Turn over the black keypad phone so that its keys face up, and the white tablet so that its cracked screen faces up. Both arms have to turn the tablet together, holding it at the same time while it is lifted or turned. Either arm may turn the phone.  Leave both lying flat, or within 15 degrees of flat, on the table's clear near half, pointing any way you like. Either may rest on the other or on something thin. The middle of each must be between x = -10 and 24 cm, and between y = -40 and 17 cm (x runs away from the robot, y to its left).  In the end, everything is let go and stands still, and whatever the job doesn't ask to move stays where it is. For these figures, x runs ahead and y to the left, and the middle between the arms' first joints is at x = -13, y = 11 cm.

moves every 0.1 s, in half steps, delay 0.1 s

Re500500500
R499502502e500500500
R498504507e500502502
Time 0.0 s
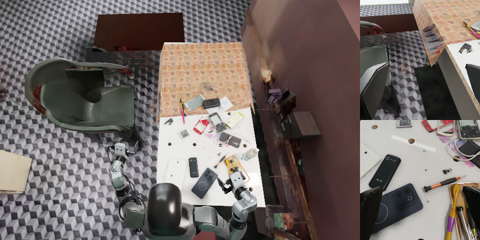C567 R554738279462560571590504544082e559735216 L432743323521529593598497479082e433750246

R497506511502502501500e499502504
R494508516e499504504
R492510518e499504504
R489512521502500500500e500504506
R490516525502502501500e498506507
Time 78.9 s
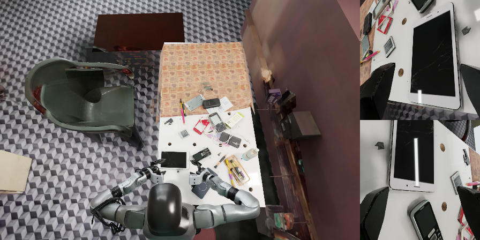C567 R513760291439559552500434575069e570704242 L479761292574551544498567425070e410724243

R503488497 L495490495
L497500497
L498504499
R504502501 L498504499
R504502501 L496506499
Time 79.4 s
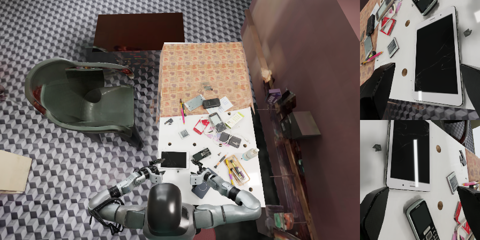C567 R513758290438559552501434575069e569701242 L479759291575550543499567425070e410722242

R504502501 L496506499
L496504499
L496504501
L498502500
hold
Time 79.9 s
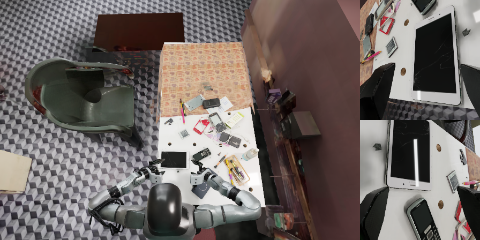C567 R514758290438559552501434575069e569701242 L478760291575551543499566425070e409721242

hold
hold
hold
hold
hold
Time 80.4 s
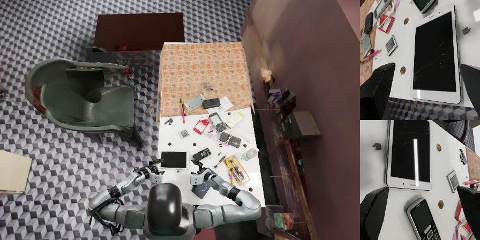C567 R514758290438559552501434575069e569701242 L478760291574551543499566425070e409722242

hold
hold
hold
hold
hold
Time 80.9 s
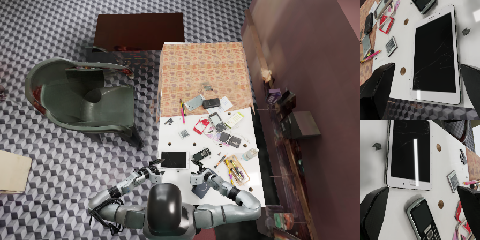C567 R514758290438559552501434575069e569701242 L478760291574551543499566425070e409722242

hold
hold
hold
hold
hold
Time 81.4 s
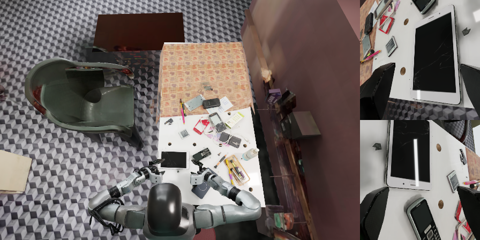C567 R514758290438559552502434575069e569701242 L478760291574551543499566425070e409722242

done
